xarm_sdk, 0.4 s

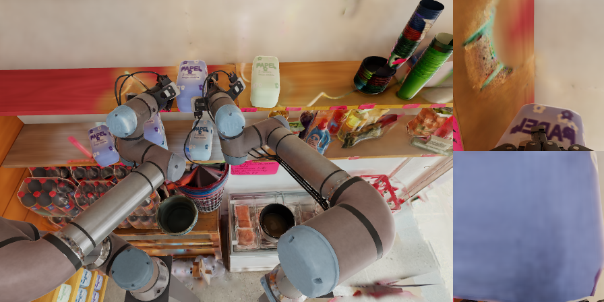R 564 50 468, 90 22 -37, 38 -1 92, 48. L 561 179 473, 87 -33 -36, 37 -1 93, 0. Camera -160 0 1096, 57 0 -82, -2 -100 -1
right.set_servo_cartesian([564.3, 49.9, 468.1, 111.9, -5.5, 101.2])
right.set_gripper_position(463)
left.set_servo_cartesian([561.2, 179.4, 473.0, 111.1, 6.4, 71.7])
left.set_gripper_position(1)

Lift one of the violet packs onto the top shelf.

right.set_servo_cartesian([597.8, 53.5, 461.0, 109.1, -5.2, 102.2])
right.set_gripper_position(461)
left.set_servo_cartesian([594.5, 176.1, 465.7, 108.4, 5.9, 71.3])
left.set_gripper_position(0)
